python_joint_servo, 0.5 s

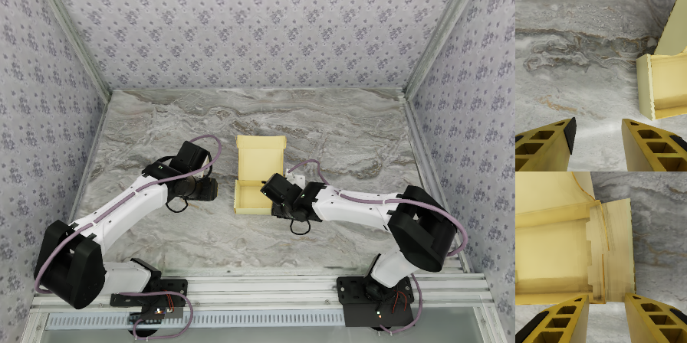R joints 54 89 49 -30 16 58, 229 -71 51, 43 10 -90, -9 -98 -15, 31. L joints -31 74 50 -41 -2 -23, 260 165 105, 38 -17 -91, -13 -98 13, 39. Camera -186 15 942, 52 -1 -86, -1 -100 0
right.servo_j([0.945, 1.546, 0.859, -0.525, 0.288, 1.016])
right.gripper.move(0.031)
left.servo_j([-0.541, 1.285, 0.871, -0.723, -0.027, -0.394])
left.gripper.move(0.039)

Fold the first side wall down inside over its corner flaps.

right.servo_j([0.955, 1.693, 1.011, -0.602, 0.422, 0.957])
right.gripper.move(0.040)
left.servo_j([-0.537, 1.262, 0.851, -0.643, -0.006, -0.380])
left.gripper.move(0.040)
